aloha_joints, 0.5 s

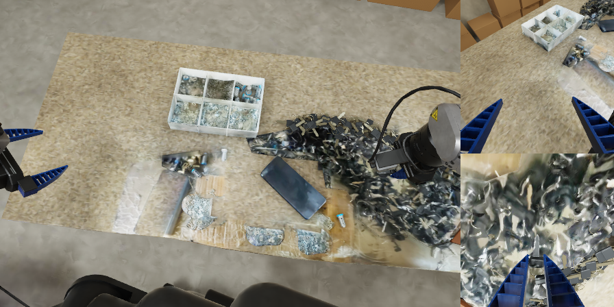R joints -99 -49 97 -44 67 -78 -15, 519 -272 46, 0 1 -100, 87 50 1, 20. L joints 46 58 66 -97 -56 -79 -25, 243 509 172, 70 -40 -59, -51 -86 -2, 102. Camera 129 62 845, 34 10 -94, 33 -94 2
[0.795, 1.019, 1.152, -1.686, -0.973, -1.376, -0.438, 1.00, -1.721, -0.850, 1.695, -0.775, 1.172, -1.360, -0.258, 0.20]

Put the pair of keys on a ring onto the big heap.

[0.795, 1.019, 1.152, -1.686, -0.973, -1.376, -0.438, 1.00, -1.705, -0.831, 1.701, -0.762, 1.179, -1.348, -0.257, 0.38]
